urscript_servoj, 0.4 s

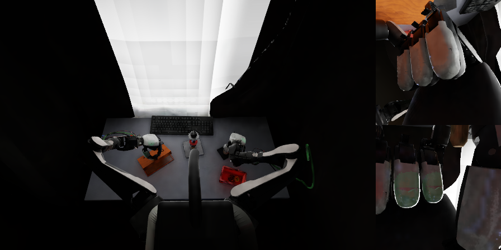R joints -47 -48 38 89 67 -102, 396 -226 80, 35 58 -74, -84 54 2, 30, tips 37 97 76, 40 45 84, 18 74 8, 34 71 -5, 48 69 -18. L joints 64 -44 68 46 -60 5, 308 222 101, -62 -42 -67, 59 -80 -4, 25, tips 30 -94 88, 32 -46 95, 16 -73 20, 28 -76 2, 48 -71 -4. Camera -169 15 1170, 55 1 -83, 2 -100 0
servoj([-0.8183, -0.8334, 0.6625, 1.5565, 1.1669, -1.7739]) # right
rq_move(177) # right
set_thumb([0.037, 0.097, 0.076]) # right
set_index([0.040, 0.045, 0.084]) # right
set_middle([0.018, 0.074, 0.008]) # right
set_ring([0.034, 0.071, -0.005]) # right
set_little([0.048, 0.069, -0.018]) # right
servoj([1.1165, -0.7601, 1.1873, 0.8038, -1.0458, 0.0860]) # left
rq_move(188) # left
set_thumb([0.030, -0.094, 0.088]) # left
set_index([0.032, -0.046, 0.095]) # left
set_middle([0.016, -0.073, 0.020]) # left
set_ring([0.028, -0.076, 0.002]) # left
set_little([0.048, -0.071, -0.004]) # left

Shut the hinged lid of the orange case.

servoj([-0.8660, -0.8930, 0.7021, 1.5306, 1.1871, -1.7394]) # right
rq_move(214) # right
set_thumb([0.037, 0.098, 0.076]) # right
set_index([0.040, 0.044, 0.084]) # right
servoj([1.2647, -0.8595, 1.1590, 0.6295, -1.0992, 0.2917]) # left
rq_move(216) # left
set_thumb([0.030, -0.095, 0.088]) # left
